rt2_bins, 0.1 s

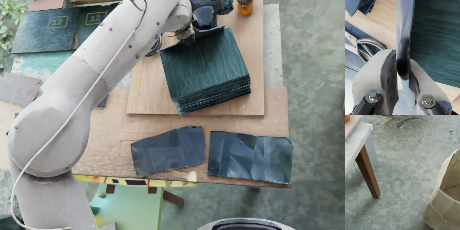R 456 -336 292, 93 27 -24, 28 -96 1, 126. L 616 163 210, 37 -1 -93, -88 -33 -34, 8. Camera 149 1 867, 33 26 -91, 8 -97 -25

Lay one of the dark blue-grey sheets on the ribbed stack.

0 128 128 128 128 128 128 0 123 127 127 127 131 128 255
